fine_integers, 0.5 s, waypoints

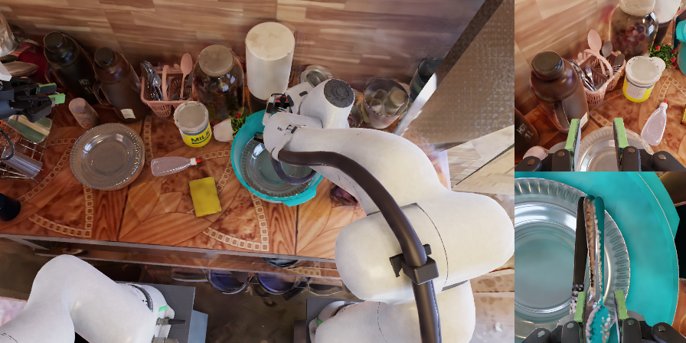R 510 -100 146, 18 22 -96, 97 -17 15, 29. L 464 483 360, 61 -56 -56, -67 -74 0, 35. Camera -15 -36 1150, 37 2 -93, 8 -100 1
50969,-9962,14635,-23230,-19941,-4395,2928,46430,48272,35990,23375,-9034,12421,3507

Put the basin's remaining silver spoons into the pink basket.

51247,-9405,10242,-23385,-20060,-4679,3005,46440,48270,35982,23363,-9036,12436,3467
